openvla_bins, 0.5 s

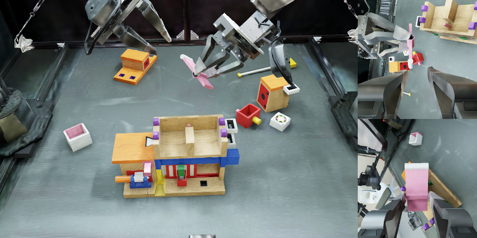R 50 -92 617, -68 65 34, 53 11 84, 35. L -37 -148 610, 70 62 35, -71 63 31, 26. Camera 586, -3 -72 -70

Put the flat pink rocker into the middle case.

128 128 129 128 128 128 0 138 135 132 130 131 130 108
